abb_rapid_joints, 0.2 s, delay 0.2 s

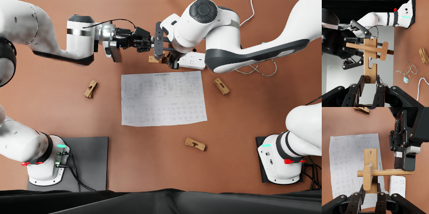R joints -30 32 97 -121 -45 125 0, 316 -20 298, 16 20 -97, 99 -5 16, 27. L joints -27 11 -4 -132 -107 101 -127, 380 29 316, -17 -99 0, -3 1 -100, 27. Camera -165 29 1102, 33 -1 -94, -1 -100 1
T_ROB_R: MoveAbsJ [-29.9,31.7,97.3,-120.9,-44.9,124.8,0.2], vmax, fine, tool0;
T_ROB_R: g_MoveTo 26.8;
T_ROB_L: MoveAbsJ [-26.8,11.0,-4.5,-131.9,-107.1,101.5,-126.8], vmax, fine, tool0;
T_ROB_L: g_MoveTo 26.6;

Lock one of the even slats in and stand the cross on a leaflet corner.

T_ROB_R: MoveAbsJ [-30.1,31.7,97.7,-120.7,-44.5,124.0,0.0], vmax, fine, tool0;
T_ROB_R: g_MoveTo 0.0;
T_ROB_L: MoveAbsJ [-26.8,11.1,-4.5,-132.2,-106.7,101.2,-126.8], vmax, fine, tool0;
T_ROB_L: g_MoveTo 0.3;
